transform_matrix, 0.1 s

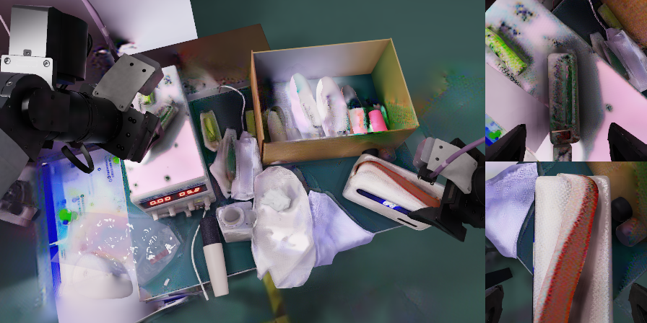R 328 -275 105, 17 47 -87, 93 -37 -2, 90. L 376 183 199, 39 -21 -90, -45 -89 1, 58. Camera 149 -4 660, 36 6 -93, 7 -100 -3
right matrix: 0.331 0.928 0.171 0.328 0.802 -0.372 0.467 -0.275 0.497 -0.017 -0.867 0.105; gripper: 0.090
left matrix: 0.806 -0.447 0.388 0.376 -0.397 -0.895 -0.205 0.183 0.439 0.011 -0.899 0.199; gripper: 0.058

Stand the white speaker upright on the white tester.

right matrix: 0.337 0.924 0.179 0.336 0.801 -0.381 0.462 -0.263 0.495 -0.012 -0.869 0.078
left matrix: 0.806 -0.431 0.407 0.389 -0.383 -0.902 -0.197 0.181 0.452 0.003 -0.892 0.178
